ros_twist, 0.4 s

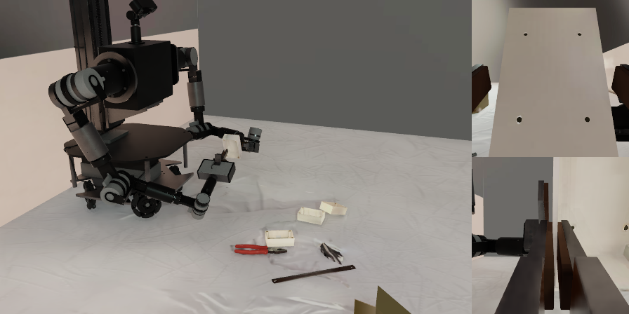R 466 16 296, 0 93 38, 100 0 0, 2. L 500 49 324, 0 -93 37, -100 0 0, 74. Base. Camera 1083 -1729 947, -29 89 -34, 95 31 0

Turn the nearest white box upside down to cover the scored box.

right_twist: {linear: {x: 0.000, y: 0.000, z: 0.000}, angular: {x: 0.00, y: 0.00, z: 0.00}}
right_gripper: {position: 0.000}
left_twist: {linear: {x: -0.002, y: -0.071, z: 0.029}, angular: {x: 0.00, y: 0.00, z: 0.00}}
left_gripper: {position: 0.074}
cmd_vel: {linear: {x: 0.000, y: 0.000}, angular: {z: 0.000}}
